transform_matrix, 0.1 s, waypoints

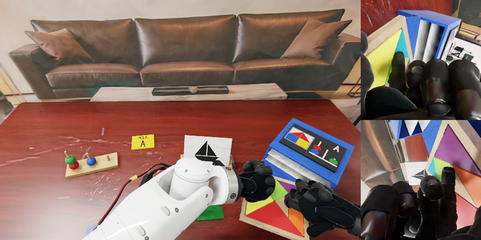R 408 -326 100, 52 -14 -84, -59 -78 -23, 40, tips -60 -128 168, -30 -173 164, -30 -151 102, -14 -149 95, -3 -130 70. L 464 -211 97, 46 -20 -87, 8 -96 26, 40, tips -32 129 203, -15 171 193, -1 133 118, 2 131 100, 14 126 83. Camera 165 -9 616, 73 1 -68, 1 -100 0
right matrix: 0.618 -0.586 0.524 0.408 -0.615 -0.776 -0.142 -0.326 0.490 -0.234 -0.840 0.100; gripper: 0.040; thumb: -0.060 -0.128 0.168; index: -0.030 -0.173 0.164; middle: -0.030 -0.151 0.102; ring: -0.014 -0.149 0.095; little: -0.003 -0.130 0.070
left matrix: 0.883 0.084 0.461 0.464 0.194 -0.961 -0.197 -0.211 0.426 0.263 -0.865 0.097; gripper: 0.040; thumb: -0.032 0.129 0.203; index: -0.015 0.171 0.193; middle: -0.001 0.133 0.118; ring: 0.002 0.131 0.100; little: 0.014 0.126 0.083

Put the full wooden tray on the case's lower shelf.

right matrix: 0.629 -0.564 0.535 0.408 -0.608 -0.786 -0.113 -0.325 0.484 -0.254 -0.838 0.104; index: -0.029 -0.173 0.164
left matrix: 0.890 0.050 0.454 0.455 0.174 -0.956 -0.235 -0.229 0.422 0.288 -0.860 0.105; gripper: 0.039; thumb: -0.033 0.130 0.203; index: -0.015 0.172 0.193; little: 0.014 0.126 0.084
